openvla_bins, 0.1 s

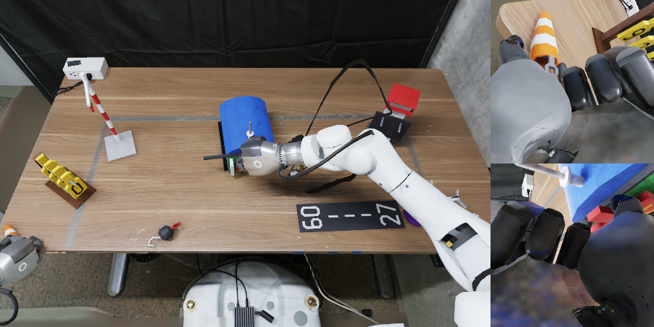R 20 -29 916, -15 -48 86, 99 -9 12, 33, tips -82 -141 224, -78 -183 224, -38 -138 130, -17 -140 127, 0 -150 119. L -617 219 859, -67 -37 64, 74 -45 51, 60, tips -63 137 221, -64 210 221, -22 148 125, -2 150 121, 15 159 110. Camera 869, 0 -53 -85

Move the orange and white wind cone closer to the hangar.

129 131 123 128 128 128 97 128 128 128 128 128 128 128 128 128 128 128 128 128 128 128 128 128 128 128 128 128 42 128 129 128 128 128 128 128 128 128 128 128 128 128 128 128
